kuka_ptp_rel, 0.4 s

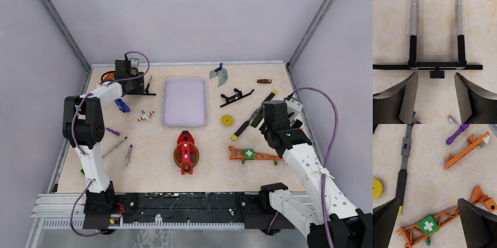R joints 10 54 42 -34 30 34, 265 -327 154, 67 -39 -64, -56 -82 -8, 87. L joints -6 121 87 -10 -2 -1, 541 253 62, 72 -4 -69, -7 -100 -1, 54. Camera -114 -18 855, 49 2 -87, 0 -100 -2

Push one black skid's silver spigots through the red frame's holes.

L: PTP_REL {A1 0.00, A2 1.10, A3 -1.25, A4 2.33, A5 0.00, A6 0.00}
L: GRIP(54.0)
